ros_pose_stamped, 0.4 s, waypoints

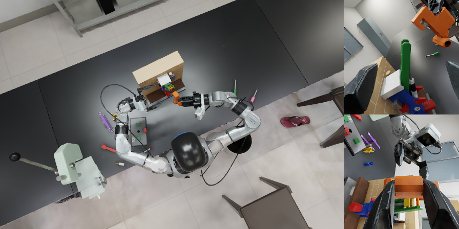R 236 -62 306, 36 92 -17, 30 6 95, 30. L 316 20 298, -6 -100 7, -83 1 -55, 82. Camera 17 69 1189, 20 -8 -98, -41 -91 -1
right_pose: {position: {x: 0.2363, y: -0.0623, z: 0.3062}, orientation: {x: 0.239, y: 0.726, z: 0.644, w: 0.036}}
right_gripper: {position: 0.0299}
left_pose: {position: {x: 0.3157, y: 0.0196, z: 0.2977}, orientation: {x: 0.304, y: -0.612, z: 0.633, w: 0.364}}
left_gripper: {position: 0.0816}

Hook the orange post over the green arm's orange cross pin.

right_pose: {position: {x: 0.2654, y: -0.0585, z: 0.3015}, orientation: {x: 0.167, y: 0.692, z: 0.686, w: 0.152}}
right_gripper: {position: 0.0185}
left_pose: {position: {x: 0.3103, y: 0.0168, z: 0.3024}, orientation: {x: 0.286, y: -0.616, z: 0.639, w: 0.361}}
left_gripper: {position: 0.0822}
